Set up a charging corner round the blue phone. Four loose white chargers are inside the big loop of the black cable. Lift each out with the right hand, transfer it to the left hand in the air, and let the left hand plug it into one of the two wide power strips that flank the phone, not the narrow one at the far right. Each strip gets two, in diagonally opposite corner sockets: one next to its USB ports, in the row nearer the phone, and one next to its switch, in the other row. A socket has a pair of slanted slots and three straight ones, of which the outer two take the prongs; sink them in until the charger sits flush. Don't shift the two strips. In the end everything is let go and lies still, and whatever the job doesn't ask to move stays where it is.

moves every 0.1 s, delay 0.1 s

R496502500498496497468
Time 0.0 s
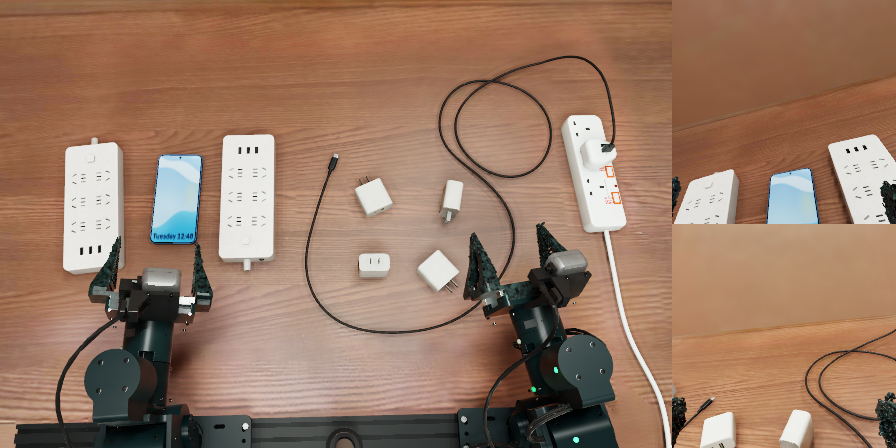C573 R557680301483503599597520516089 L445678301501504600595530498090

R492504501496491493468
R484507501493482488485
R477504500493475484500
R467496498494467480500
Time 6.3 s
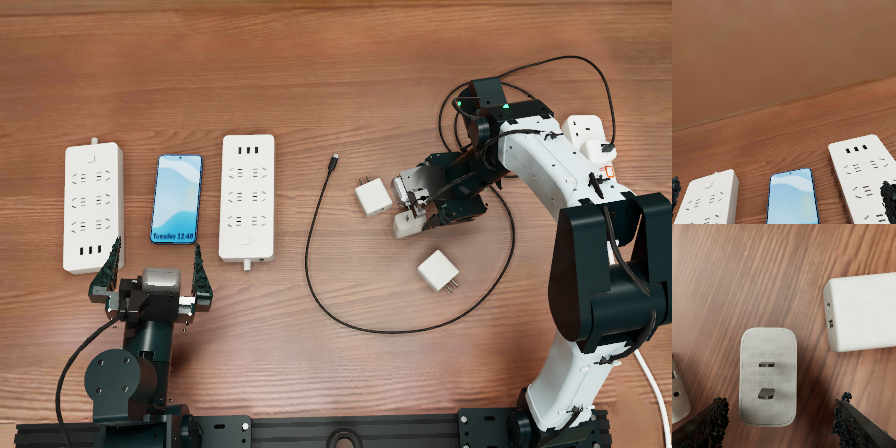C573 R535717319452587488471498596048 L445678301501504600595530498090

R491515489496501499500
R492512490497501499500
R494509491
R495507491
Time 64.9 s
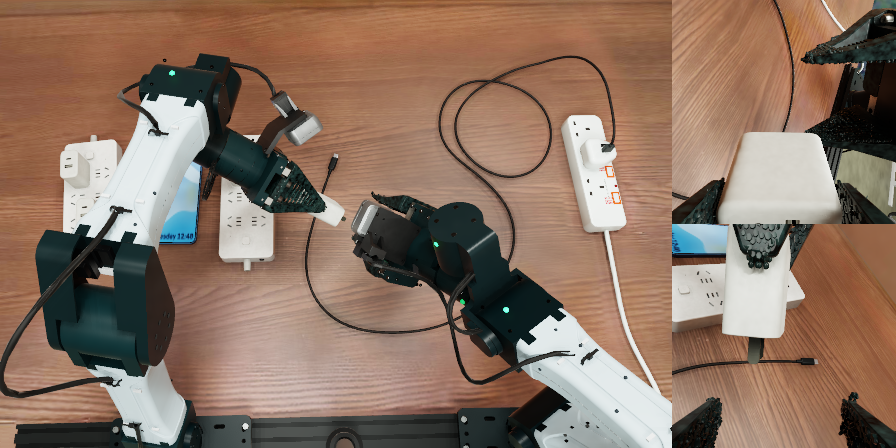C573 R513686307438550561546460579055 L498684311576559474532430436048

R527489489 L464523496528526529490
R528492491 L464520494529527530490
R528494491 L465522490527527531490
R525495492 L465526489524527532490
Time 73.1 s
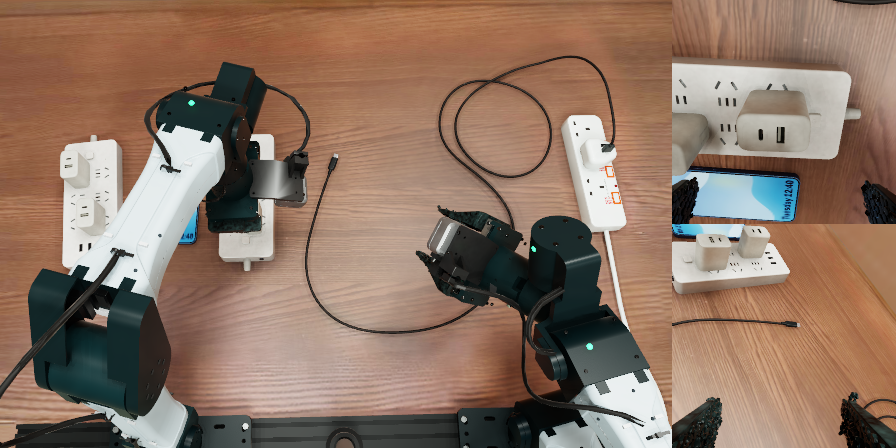C573 R533681301438548561547460579055 L469699316502600499502499400073

L498472494
L499478497501501500500
L500485497
L500489498
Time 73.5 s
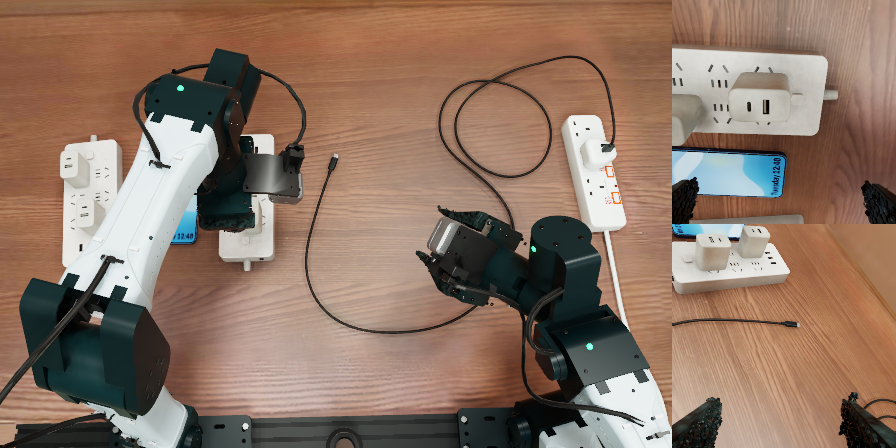C573 R533681301438548561547460579055 L468693314501600496503496400073

L500491499
L500491498
L501491498
L501492499
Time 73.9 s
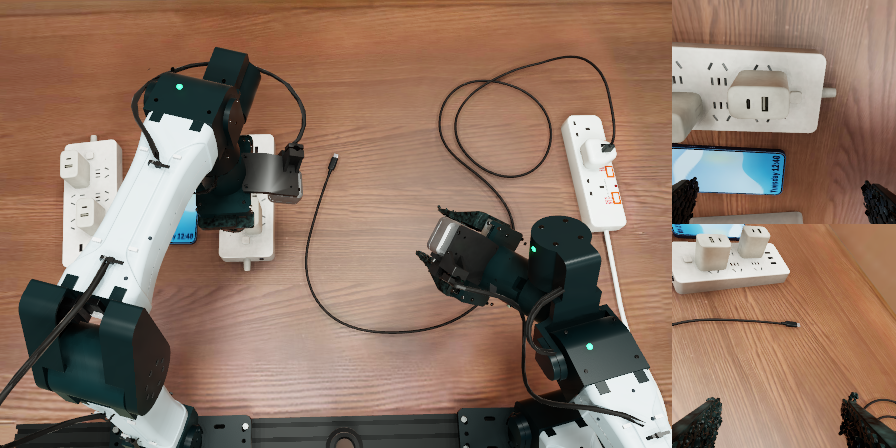C573 R533681301438548561547460579055 L468692314501600495503495400073

L501493500
L501494499
L501495499
L501497499
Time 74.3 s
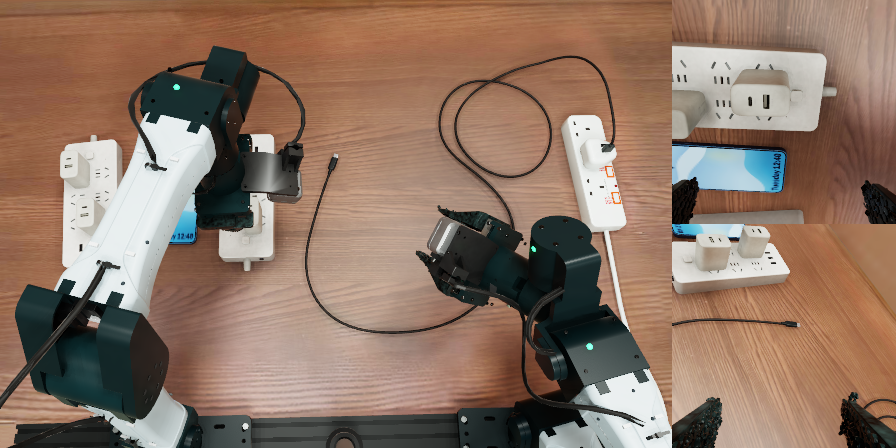C573 R533681301438548561547460579055 L468691314501600497503497400073

hold
hold
hold
hold
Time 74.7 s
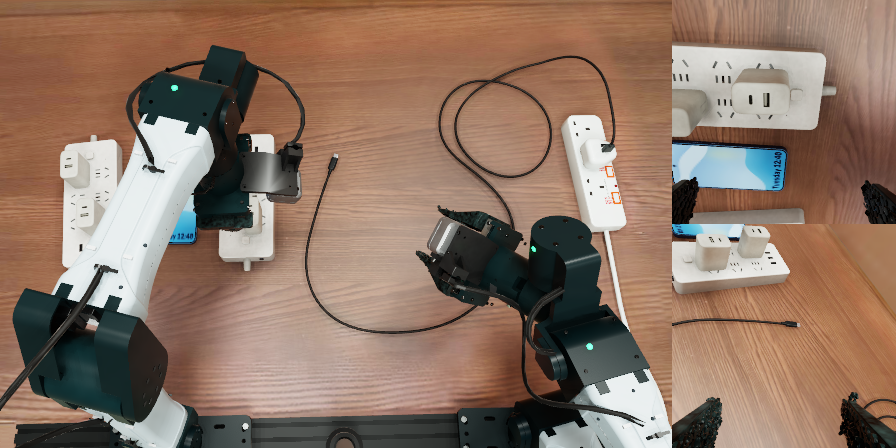C573 R533681301438548561547460579055 L468690314501600497503497400073

hold
hold
hold
hold
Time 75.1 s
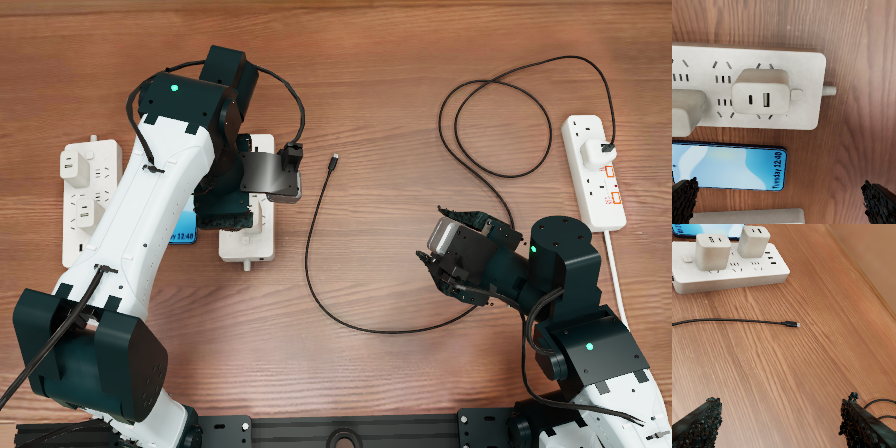C573 R533681301438548561547460579055 L468690314501600497503497400073

hold
hold
hold
hold
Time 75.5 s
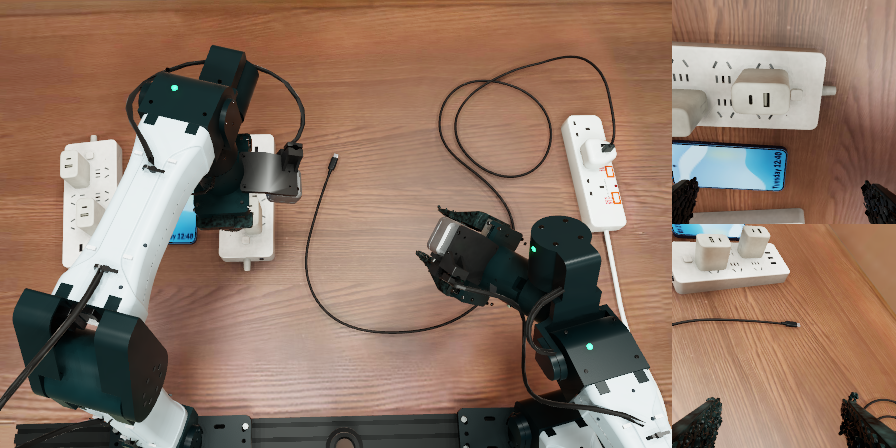C573 R533681301438548561547460579055 L468690314501600497503497400073

hold
hold
hold
hold
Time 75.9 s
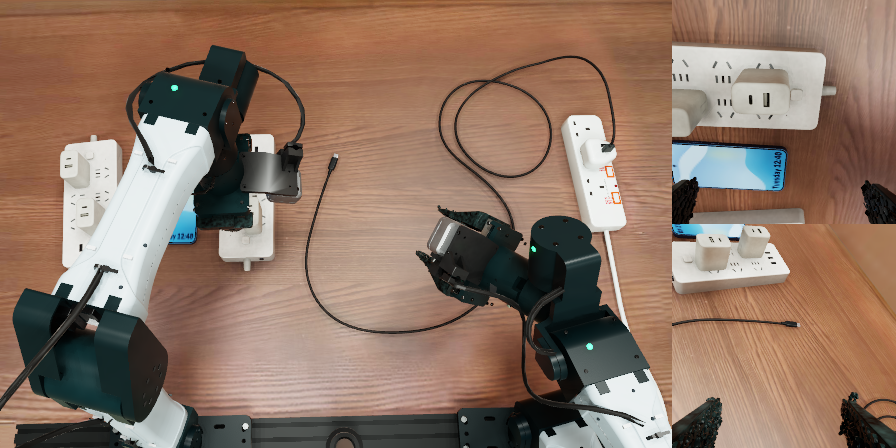C573 R533681301438548561547460579055 L468690314501600497503497400073

done
